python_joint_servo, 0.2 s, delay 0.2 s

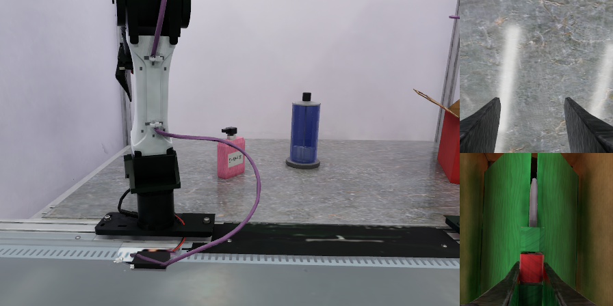R joints -22 78 57 -19 1 -1, 353 -450 169, 71 -29 -64, -37 -93 1, 14. L joints 22 68 70 -58 6 11, 259 397 218, 56 11 -82, 17 -99 -2, 43. Camera -551 157 300, 96 4 -26, 4 -100 0
right.servo_j([-0.389, 1.366, 0.993, -0.324, 0.015, -0.012])
right.gripper.move(0.014)
left.servo_j([0.379, 1.186, 1.227, -1.004, 0.104, 0.184])
left.gripper.move(0.043)

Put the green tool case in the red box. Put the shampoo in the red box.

right.servo_j([-0.389, 1.380, 0.997, -0.312, 0.016, -0.012])
right.gripper.move(0.000)
left.servo_j([0.468, 1.168, 1.218, -0.951, 0.136, 0.195])
left.gripper.move(0.044)
